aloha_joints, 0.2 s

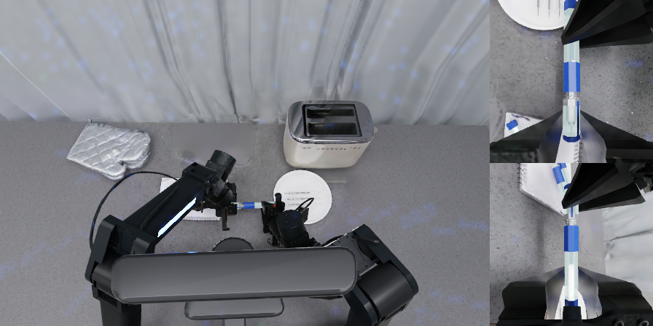R joints 26 106 26 50 1 108, 361 -79 95, 77 35 -53, 59 -7 80, 17. L joints -29 120 85 -43 12 -119, 365 8 105, 5 -28 -96, -100 1 -6, 18. Camera 70 -19 929, 47 -1 -89, -6 -100 -2
[-0.503, 2.092, 1.487, -0.749, 0.202, -2.075, 0.22, 0.453, 1.853, 0.456, 0.874, 0.022, 1.890, 0.20]

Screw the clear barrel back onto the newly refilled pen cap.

[-0.503, 2.092, 1.487, -0.751, 0.202, -2.075, 0.00, 0.468, 1.854, 0.460, 0.874, 0.030, 1.901, 0.00]
